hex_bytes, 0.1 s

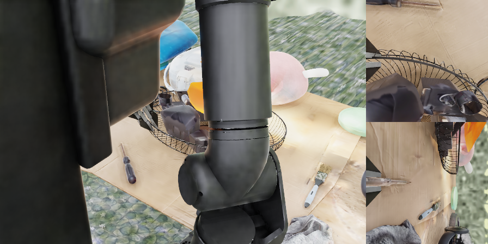R 114 738 696, 55 33 77, 82 0 -58, 13. L -81 639 958, 39 90 18, 82 -43 37, 5. Camera 756, 0 55 83, 100 0 0

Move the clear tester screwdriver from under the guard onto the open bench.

800800800800800800BA57FF7BC84C7B57F9802FFF
